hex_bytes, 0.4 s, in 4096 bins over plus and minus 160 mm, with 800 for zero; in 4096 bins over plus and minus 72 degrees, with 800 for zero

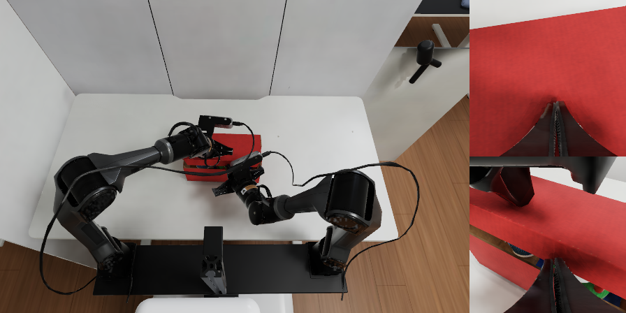R -8 801 391, -40 48 78, 89 0 46, 0. L -73 784 447, 8 91 41, 99 -2 -15, 0. Camera 933, 1 88 48, 100 -1 0

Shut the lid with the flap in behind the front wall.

8047FC7FD802801800FFF7FE807806800800800FFF
